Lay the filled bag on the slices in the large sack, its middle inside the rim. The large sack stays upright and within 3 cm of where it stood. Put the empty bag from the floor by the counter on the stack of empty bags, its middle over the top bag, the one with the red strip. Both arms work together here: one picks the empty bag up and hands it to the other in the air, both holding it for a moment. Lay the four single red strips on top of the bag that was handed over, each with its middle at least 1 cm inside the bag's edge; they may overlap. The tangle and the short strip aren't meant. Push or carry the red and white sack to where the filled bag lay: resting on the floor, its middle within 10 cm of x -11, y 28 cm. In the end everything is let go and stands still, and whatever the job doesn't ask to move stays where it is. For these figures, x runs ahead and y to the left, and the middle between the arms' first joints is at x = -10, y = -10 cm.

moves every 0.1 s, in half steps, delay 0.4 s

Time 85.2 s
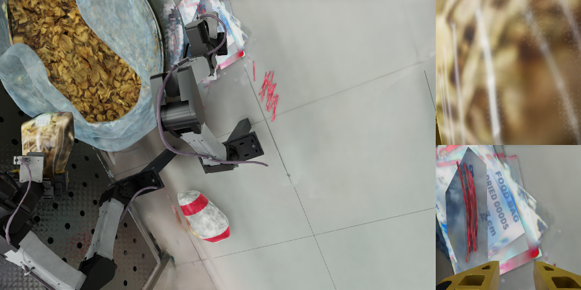C614 R434773242496595532600501509024 L330671151461591511591540488086

L506504594515492492490
L505502575513492493490
L507504572513492493490
L506504578514490494490
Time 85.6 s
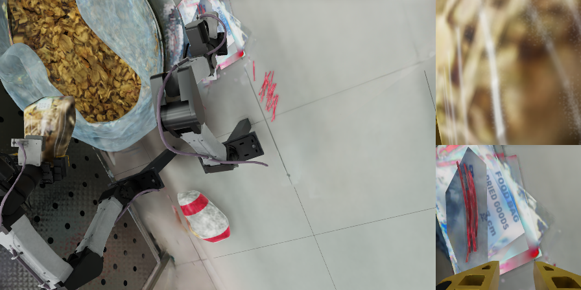C614 R434773242496595532600501509024 L331674163467594513593534490086

L509510593514490494490
L508506574512490495490
L509508573512490495490
L508508579514488496490
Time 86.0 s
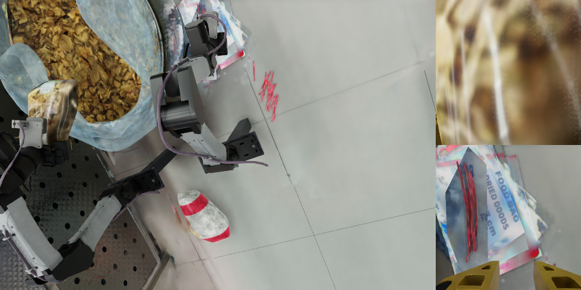C614 R434773242496595532600501509024 L333679174472595513595529492086

L509514593516488495490
L509508573514490496490
L510510571514490496490
L510510578515488497490
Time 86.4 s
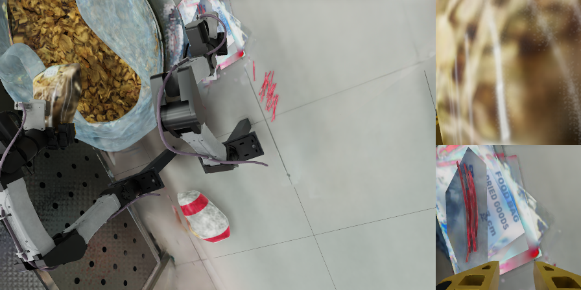C614 R434773242496595532600501509024 L335684184476596513597525496085

L514518593516488495490
L512512572512490495490
L512516570514488496490
L511516576517488498490
